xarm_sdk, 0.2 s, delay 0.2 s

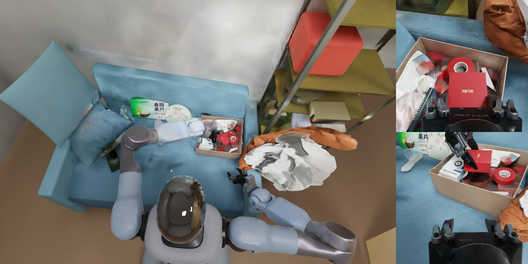R 396 -235 162, 69 37 -62, 47 -88 0, 60. L 598 -165 173, 24 -56 -79, -96 -26 -10, 67. Camera -105 -42 1425, 51 2 -86, 8 -100 2
right.set_servo_cartesian([395.7, -235.0, 162.3, -179.9, -51.7, 27.9])
right.set_gripper_position(492)
left.set_servo_cartesian([598.2, -164.6, 173.0, -172.5, -36.8, -79.7])
left.set_gripper_position(553)

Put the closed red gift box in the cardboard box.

right.set_servo_cartesian([395.7, -235.0, 162.3, -180.0, -51.7, 28.0])
right.set_gripper_position(495)
left.set_servo_cartesian([600.1, -170.4, 148.8, -172.2, -36.9, -80.1])
left.set_gripper_position(468)
